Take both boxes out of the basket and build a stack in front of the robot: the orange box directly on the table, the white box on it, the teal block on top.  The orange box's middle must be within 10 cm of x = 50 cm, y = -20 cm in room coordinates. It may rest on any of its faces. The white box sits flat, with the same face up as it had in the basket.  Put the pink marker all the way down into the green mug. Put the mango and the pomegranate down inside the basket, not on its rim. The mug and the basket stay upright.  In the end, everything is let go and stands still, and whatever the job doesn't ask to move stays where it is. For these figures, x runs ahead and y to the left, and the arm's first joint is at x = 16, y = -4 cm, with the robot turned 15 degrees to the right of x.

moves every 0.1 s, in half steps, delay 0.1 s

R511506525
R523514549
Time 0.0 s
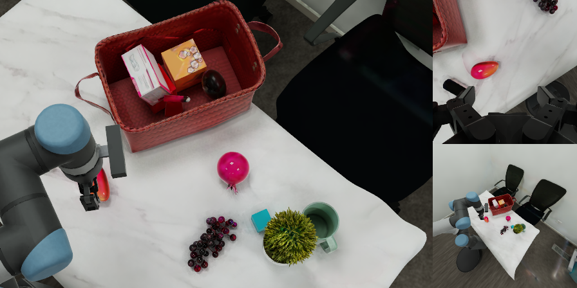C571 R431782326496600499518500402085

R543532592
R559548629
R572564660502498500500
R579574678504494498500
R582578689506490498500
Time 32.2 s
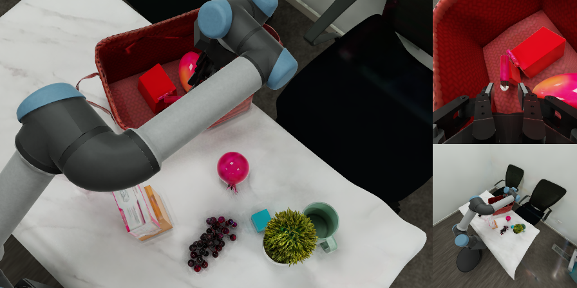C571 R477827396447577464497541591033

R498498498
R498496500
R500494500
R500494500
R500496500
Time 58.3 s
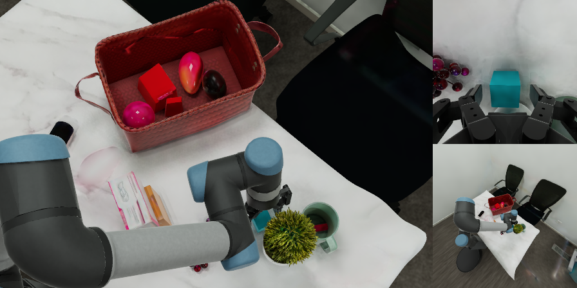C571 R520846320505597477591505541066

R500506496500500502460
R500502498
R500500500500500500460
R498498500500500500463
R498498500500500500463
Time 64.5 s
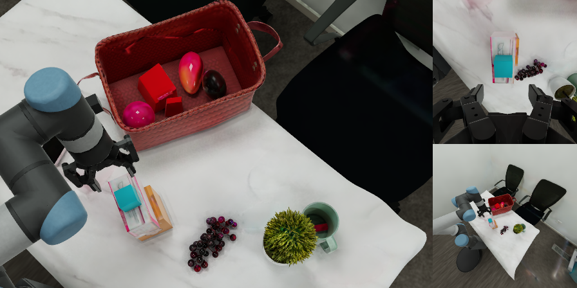C571 R443777325520595477591491541062

hold
hold
hold
hold
hold
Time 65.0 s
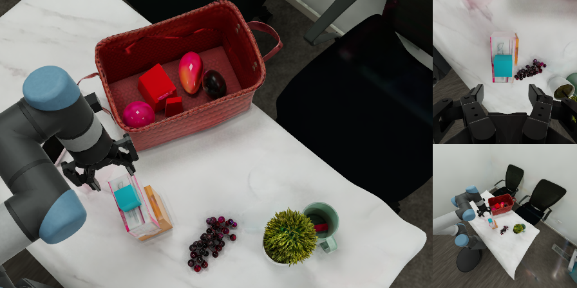C571 R443777325520595477591491541062

hold
hold
hold
hold
hold
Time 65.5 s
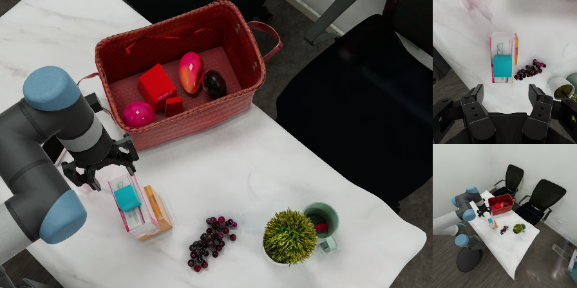C571 R443777325520595477591491541062

hold
hold
hold
hold
hold
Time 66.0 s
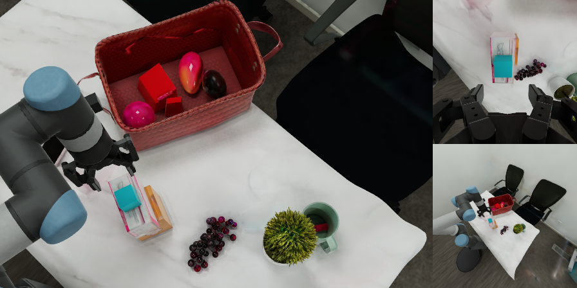C571 R443777325520595477591491541062

done
